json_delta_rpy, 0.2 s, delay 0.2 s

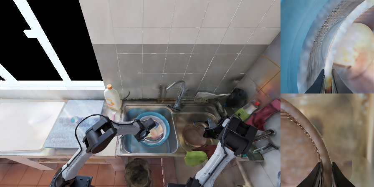R 359 -532 87, 18 18 -97, 1 -98 -18, 15. L 325 -54 98, 28 -3 -96, 64 -74 21, 10. Camera -54 -65 964, 68 5 -73, 7 -100 0

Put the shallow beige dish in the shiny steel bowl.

{"right": {"position": {"x": 0.8, "y": 1.2, "z": 15.0}, "rotation": {"roll": 0.9, "pitch": 0.1, "yaw": -0.2}, "grip": 0.00}, "left": {"position": {"x": 0.1, "y": -0.6, "z": -0.3}, "grip": 0.20}}
